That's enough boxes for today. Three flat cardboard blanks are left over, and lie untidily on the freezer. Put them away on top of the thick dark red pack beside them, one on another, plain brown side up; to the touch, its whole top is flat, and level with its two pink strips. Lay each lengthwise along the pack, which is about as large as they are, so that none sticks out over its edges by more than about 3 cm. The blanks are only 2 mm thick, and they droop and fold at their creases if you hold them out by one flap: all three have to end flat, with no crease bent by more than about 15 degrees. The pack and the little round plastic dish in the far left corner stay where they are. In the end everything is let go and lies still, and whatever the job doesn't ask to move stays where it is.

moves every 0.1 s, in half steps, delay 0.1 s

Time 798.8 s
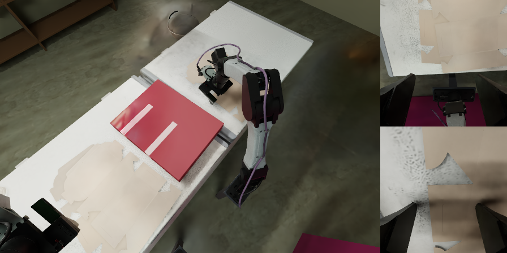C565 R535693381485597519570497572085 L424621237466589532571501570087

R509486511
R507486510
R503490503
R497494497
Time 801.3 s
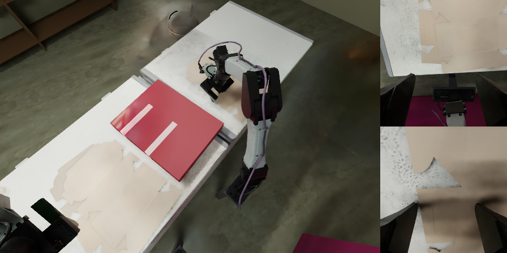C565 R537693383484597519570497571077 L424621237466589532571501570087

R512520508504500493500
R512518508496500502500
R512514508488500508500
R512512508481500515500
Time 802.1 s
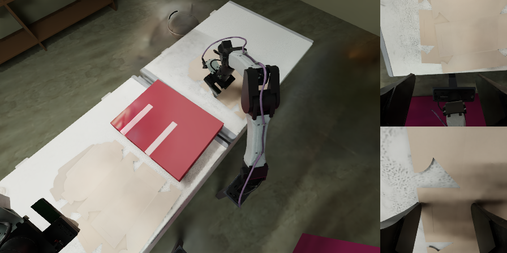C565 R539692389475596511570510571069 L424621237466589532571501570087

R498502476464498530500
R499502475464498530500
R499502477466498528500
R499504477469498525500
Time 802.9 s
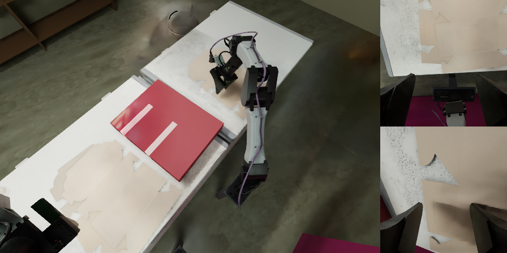C565 R540689389457590494565536567068 L424621237466589532571501570087

R498512476486500506500
R498512479487500505500
R496512478486500503500
R496512478486500503500
R496512478486500503500
R496512478486500503500
R496512478486500503500
R496512478486500503500
R496512478486500503500
R496512478486500503500
R500496489487500502500
R500480500489500500500
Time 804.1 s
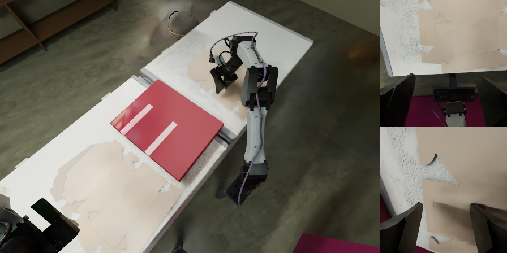C565 R540689389457590493565536567068 L424621237466589532571501570087

R501478499498500493500
R503478494511500485500
R501484484523500475507
R502486486531502466507
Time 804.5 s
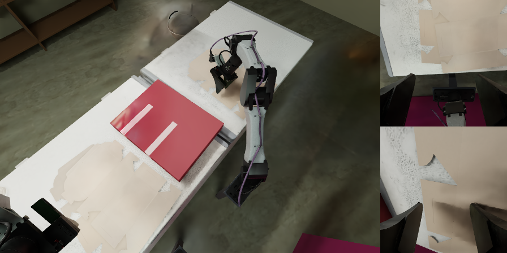C565 R540689388460591494565533568070 L424621237466589532571501570087

R497490494535504464515
R498490509537506469511
R501490514534508474507
R504492520532508477500
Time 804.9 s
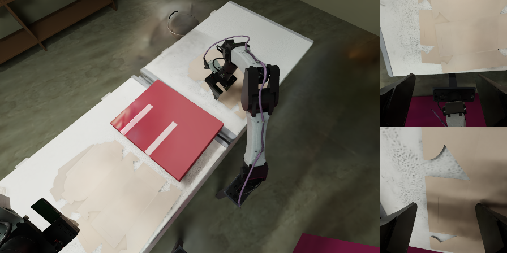C565 R539691384477597505567512573085 L424621237466589532571501570087

R501492520530508482500
R501494520526508483500
R502490518519508491500
R502486518515508495500
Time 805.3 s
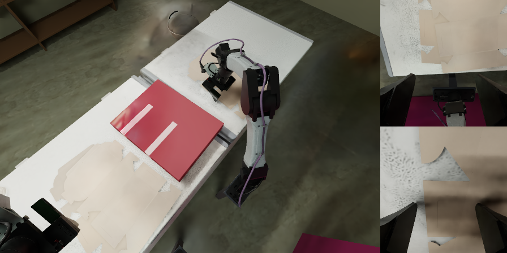C565 R539693385487598514567498574085 L424621237466589532571501570087

R501484517513508501500
R499484513510508501500
R499484510509508502500
R496484510509508502500
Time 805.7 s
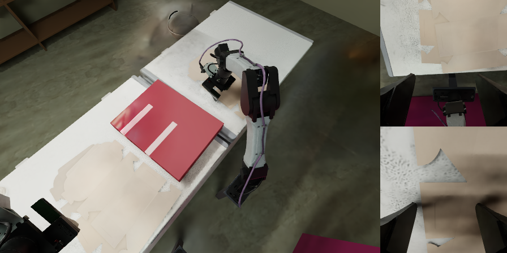C565 R540693385487598515568497573085 L424621237466589532571501570087

R496484510509506502500
R496484510509506502500
R496484510509506502500
R496484510509506502500
R496484510509506502500
R496484510509506502500
R496484510509506502500
R498490511509510502500
R501494514509512502500
R501498514509512502500
R501502514509510502500
R501510514509510502500
R501514514509510502500
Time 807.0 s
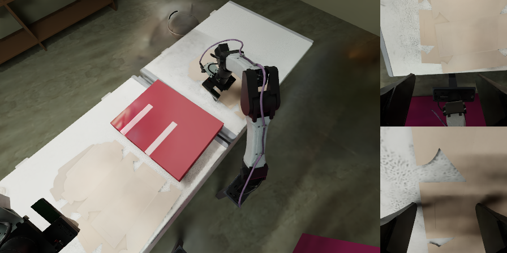C565 R540693385487598516569497572085 L424621237466589532571501570087

R499514516509508502500
R499514516509508502500
R499514516509506502500
R499514516509506502500
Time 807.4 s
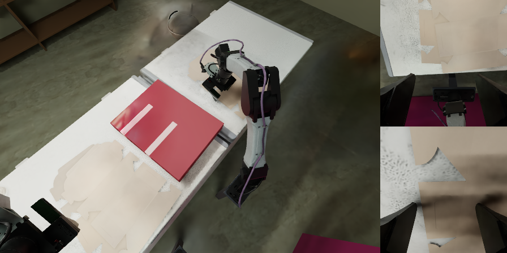C565 R540693385487598516570497572085 L424621237466589532571501570087

R499514516507506501500
R499514516507506501500
R499514516507506501500
R499514516507506501500
R499514516507506501500
R499514516507506501500
R499514516507506501500
R499514516507506501500
R499514516507506501500
R499514516507506501500
R498516514507506501500
R496516513507506501500
R495516512507506501492
R495516512507506501492
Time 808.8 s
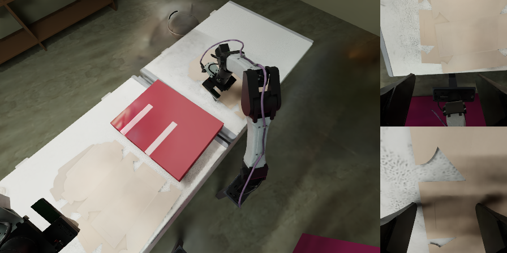C565 R540693385487598517570497571083 L424621237466589532571501570087

R496514513503506506491
R499512513496504510495
R501506514485504522494
R503502514474504531500
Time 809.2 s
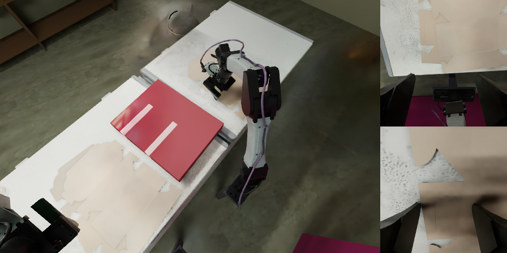C565 R540693387486598517571498571073 L424621237466589532571501570087

R503498506464504540494
R500496492458502543495
R498496479454498544494
R493496472455496543500
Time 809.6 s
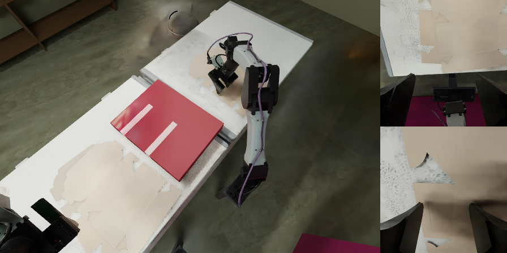C565 R542691392469595505572520567065 L424621237466589532571501570087

R493500469463496534500
R490502469471496525500
R490506469479496516500
R489508471482498511500
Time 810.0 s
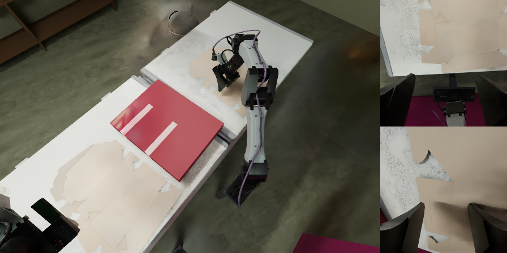C565 R543690393458591496568534565063 L424621237466589532571501570087

R489510471485498508500
R489510471485500508500
R490510472485500508500
R489510471485500508500
R490510472485500508500
R490510472485500508500
R487510472485500508500
R489510474485500508500
R490510472485500508500
R490510472485500508500
R490510472485500508500
R501508482487498505500
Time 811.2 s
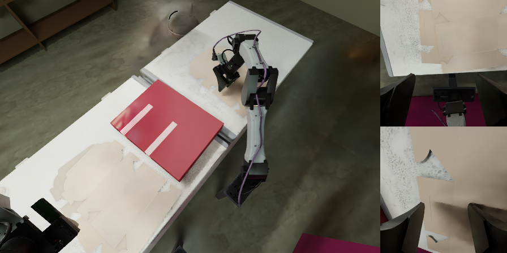C565 R543690392457590496567535566063 L424621237466589532571501570087

R512508490492498500500
R522508476493494496500
R531510463498490493500
R542512449502484489500
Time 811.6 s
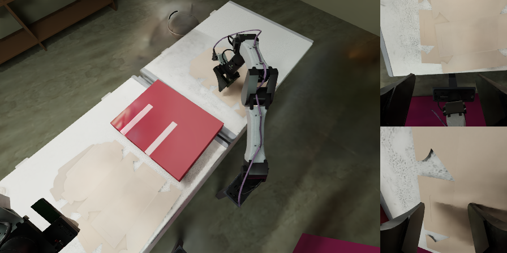C565 R543690392456590495564535568063 L424621237466589532571501570087

R553512440504484484500
R557514441506482481500
R561516445508482480500
R565516443509482478500
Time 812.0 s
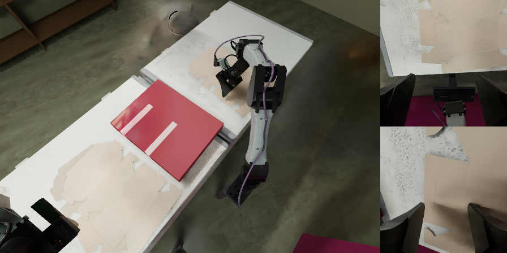C565 R547690383458591496558530576063 L424621237466589532571501570087

R570516442507482477500
R574516440509484476500
R575516439509484476500
R577516437507484474500
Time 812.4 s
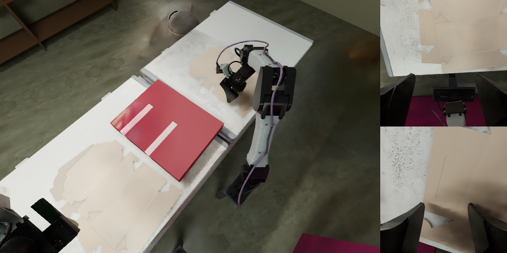C565 R553691376462593501551520584063 L424621237466589532571501570087

R574514440506486476500
R500500500500500500500
R500500500500500500500
R496500510494506500500
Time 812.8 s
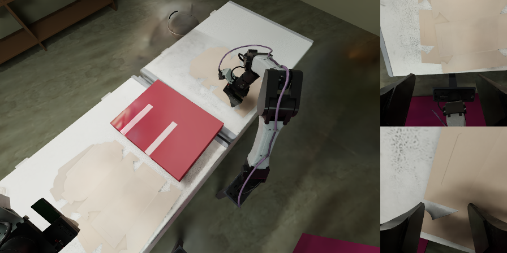C565 R555691373463593500548519586063 L424621237466589532571501570087

R499502504
R496502507
R496502507
R498492509
R497482506
R505482507505506488500
R513480507512510478500
R523478505516514468500
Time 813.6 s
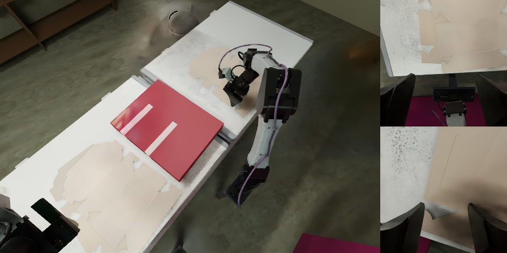C565 R555691373466594501549517586063 L424621237466589532571501570087

R529476504521516459500
R537472504524518457500
R543468507525520455500
R543462509525522458500
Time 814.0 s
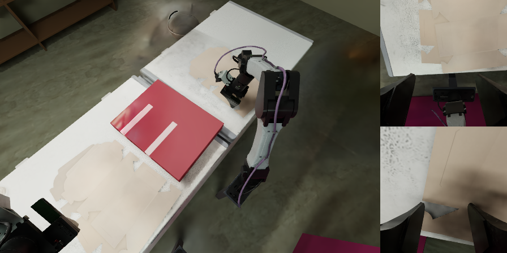C565 R557692372481598506552505585063 L424621237466589532571501570087

R542458514528522461500
R532454518527518468500
R526458522524516476500
R521466525521512484500
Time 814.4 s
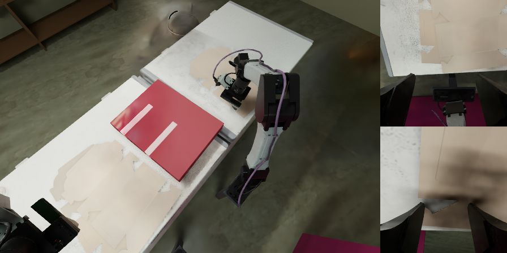C565 R561693370496599510556494583063 L424621237466589532571501570087

R515470522521510489500
R515470522519508491500
R512470522519508491500
R512470522518506492500
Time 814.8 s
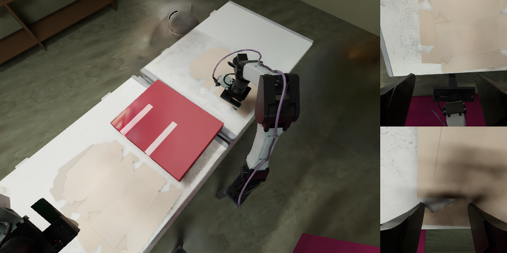C565 R561693370497599511557492582063 L424621237466589532571501570087

R512470522518506492500
R512470522518506492500
R512470522518506492500
R512470522517506494500
R512470522517506494500
R512470522517506494500
R512470522517506494500
R512470522517506494500
R512470522517506494500
R512470522517506494500
R516472521517506494500
R521476519517506494500
R526476516517506494500
R529476513515506492500
R534476510515506492500
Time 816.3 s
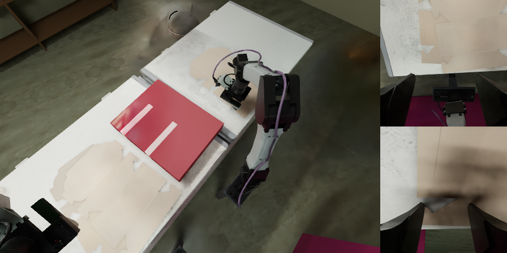C565 R561692370497599513557491582063 L424621237466589532571501570087

R540476507515506492500
R544478502512506492500
R547478502512504492500
R545480501510502493500
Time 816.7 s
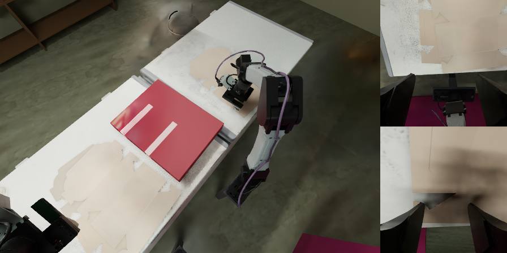C565 R565692369498599515559489580063 L424621237466589532571501570087

R544480497510502493500
R542480495510502493500
R544480494510502493500
R542480493508502494500
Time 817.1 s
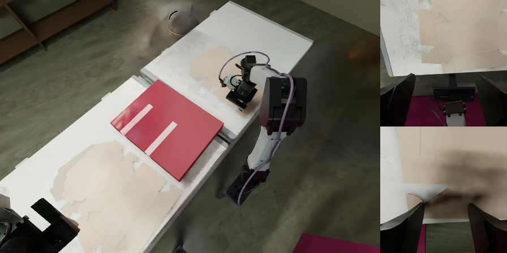C565 R568692368498599515559489580063 L424621237466589532571501570087

R539480495508500494500
R534482496508500494500
R531482496508500494500
R531482496508502494500
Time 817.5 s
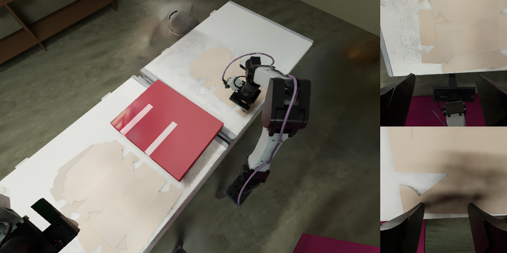C565 R572692367499599516559488580063 L424621237466589532571501570087

R532482494508502494500
R528482496507502495500
R523482499507502495500
R518482501507502495500
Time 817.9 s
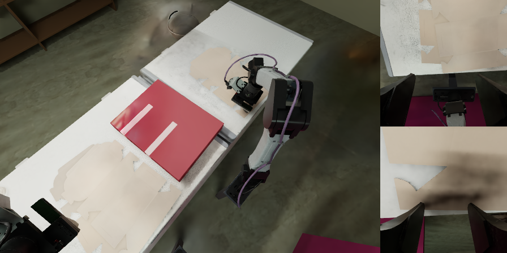C565 R574692366499599516559488580063 L424621237466589532571501570087

R514482502507502495500
R514482502507502495500
R514482502508502497500
R513482504507502495500
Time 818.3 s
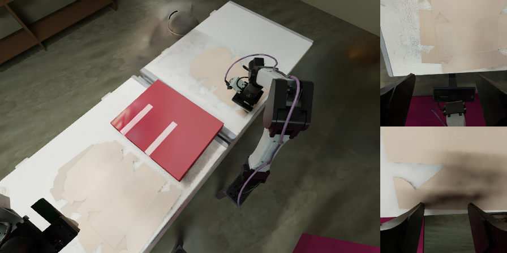C565 R574692366499599516559488580063 L424621237466589532571501570087

R511482502507502495500
R510482504507502495500
R510482504507502495500
R509484505507502495500
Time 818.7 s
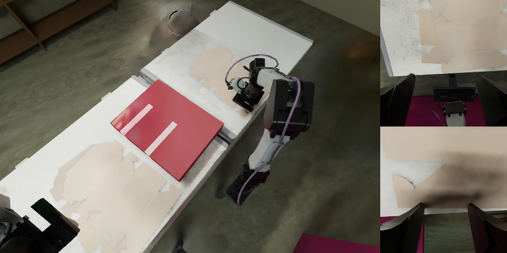C565 R575692365500599516559487580063 L424621237466589532571501570087

R502482510507500498500
R499482513506500500500
R496484513507500501500
R496484513507500501500
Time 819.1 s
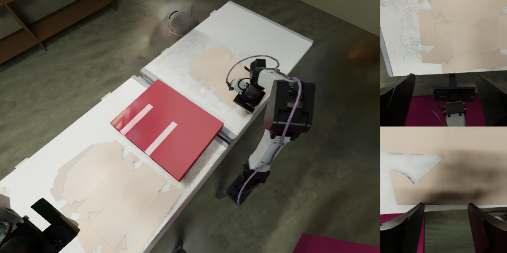C565 R576692364501599516559486579063 L424621237466589532571501570087

R498486511
R498492511
R498496509
R498498509
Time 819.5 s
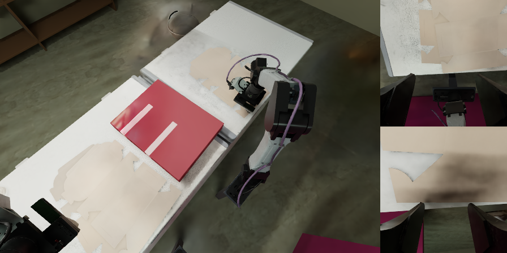C565 R576690365501598519559484579063 L424621237466589532571501570087

R498498509
R498498509
R497498506
hold
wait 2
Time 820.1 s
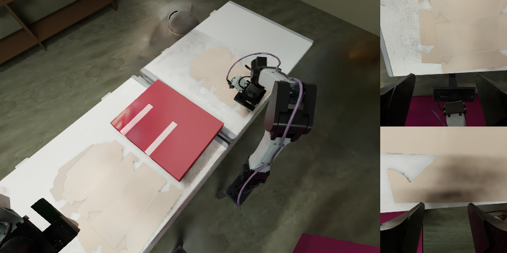C565 R576689366502598520559483579063 L424621237466589532571501570087

R479500511
R465496520
R461498521
R462510512493502499500
R470526500489504500500
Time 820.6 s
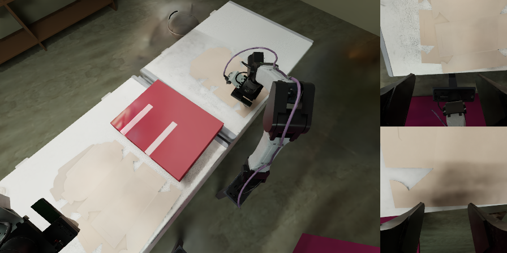C565 R571686372501597525558479579063 L424621237466589532571501570087

R477530495486504501500
R481528494487506499500
R484524494487506499500
R484524491487504499500
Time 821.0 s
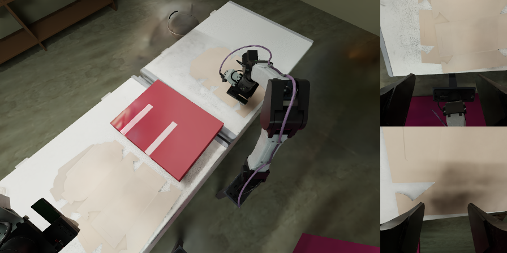C565 R567687375500597525558480579063 L424621237466589532571501570087

R491526486486504498500
R492530485486504498500
R492532485487504496500
R494532483487504496500
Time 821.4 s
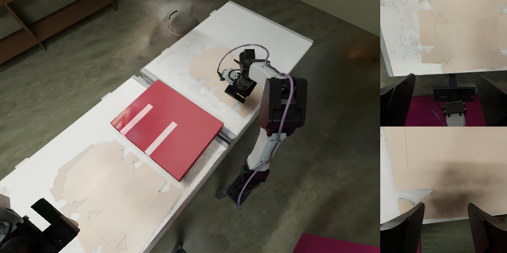C565 R565687376500597525558480579063 L424621237466589532571501570087

R498528485487504496500
R501528484487504496500
R502526483489504498500
R502524483489502498500
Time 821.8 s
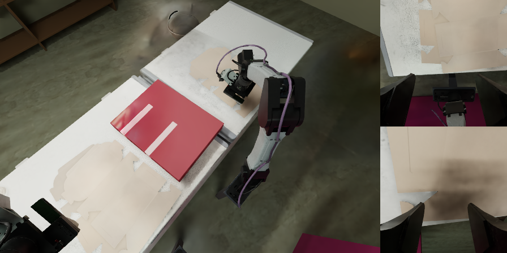C565 R565688376500597524559481579063 L424621237466589532571501570087

R502524483489502498500
R502522483489502498500
R501516487491502498500
R501506490
